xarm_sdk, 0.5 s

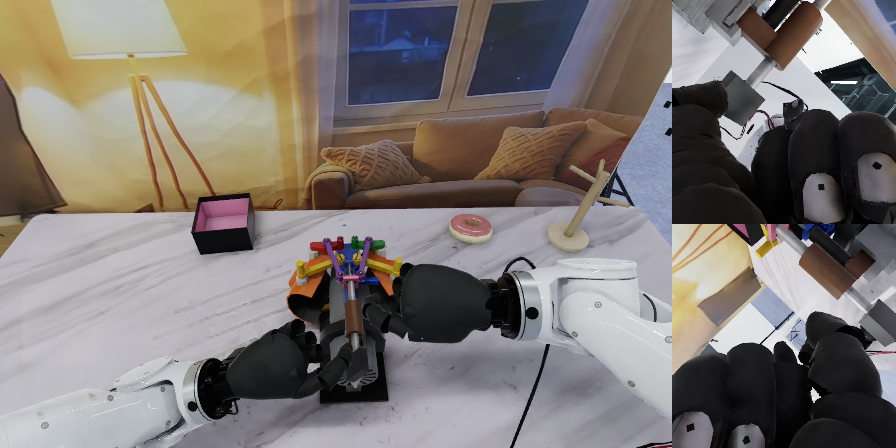R 387 -75 256, 41 53 -74, -12 -78 -62, 24, tips -55 -113 190, -44 -146 200, -50 -116 104, -25 -109 113, -14 -106 108. L 344 -1 196, 32 -84 -43, 4 -44 90, 46, tips -29 109 212, -15 158 214, -23 116 122, -2 109 119, 11 106 111. Camera 88 -19 703, 71 2 -70, 1 -100 -2
right.set_servo_cartesian([387.2, -75.1, 255.7, -140.2, -14.8, -20.9])
right.set_gripper_position(220)
right.move_thumb(-54.7, -113.2, 189.7)
right.move_index(-44.0, -146.3, 199.8)
right.move_middle(-49.8, -115.8, 103.7)
right.move_ring(-25.4, -108.6, 112.9)
right.move_little(-14.0, -106.4, 107.5)
left.set_servo_cartesian([344.5, -0.5, 195.6, 115.8, -5.9, 17.7])
left.set_gripper_position(413)
left.move_thumb(-29.3, 109.1, 211.6)
left.move_index(-15.3, 158.1, 214.5)
left.move_middle(-23.3, 116.2, 121.6)
left.move_ring(-2.4, 109.3, 119.1)
left.move_little(11.2, 105.9, 111.2)

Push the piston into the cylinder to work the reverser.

right.set_servo_cartesian([328.6, -65.3, 236.3, -147.0, -23.6, -14.6])
right.set_gripper_position(247)
right.move_thumb(-54.2, -113.5, 189.6)
right.move_index(-43.7, -145.8, 199.5)
right.move_ring(-25.4, -108.7, 112.8)
left.set_servo_cartesian([337.3, 39.6, 196.2, 115.0, -8.0, 21.1])
left.set_gripper_position(437)
left.move_thumb(-29.1, 109.2, 211.6)
left.move_index(-15.2, 157.9, 214.4)
